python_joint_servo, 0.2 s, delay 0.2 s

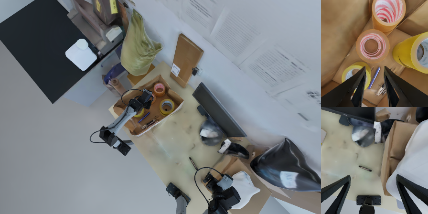R joints -13 77 99 -85 -7 -12, 273 -350 306, 47 1 -88, 3 -100 0, 98. L joints -2 102 91 -58 -5 -18, 411 316 160, 36 8 -93, 29 -96 3, 41. Camera 265 62 1235, 16 13 -98, 61 -79 0
right.servo_j([-0.219, 1.344, 1.734, -1.481, -0.117, -0.212])
right.gripper.move(0.098)
left.servo_j([-0.027, 1.772, 1.587, -1.021, -0.090, -0.306])
left.gripper.move(0.041)

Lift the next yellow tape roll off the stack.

left.servo_j([-0.161, 1.963, 1.885, -1.194, -0.188, -0.553])
left.gripper.move(0.042)
